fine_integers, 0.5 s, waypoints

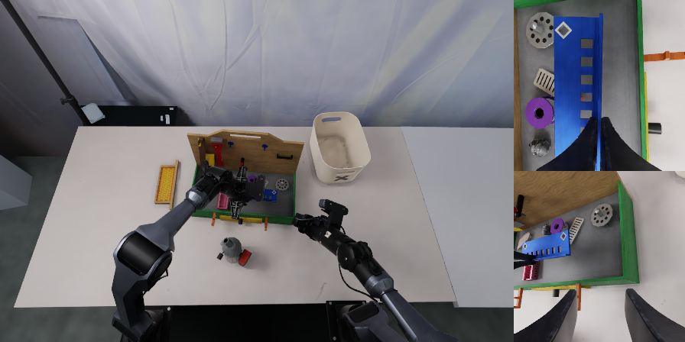R 270 -167 174, 63 35 -69, -10 -85 -52, 39. L 363 4 128, 16 -34 -93, -96 15 -22, 3. Camera -7 -1 988, 48 -3 -88, -2 -100 2
27004,-16655,17362,-24951,3654,-8518,3943,36262,400,12803,19012,-23112,5652,258

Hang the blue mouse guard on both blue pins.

27006,-16651,17368,-24949,3655,-8519,4028,40363,2922,17715,18594,-25061,14829,0
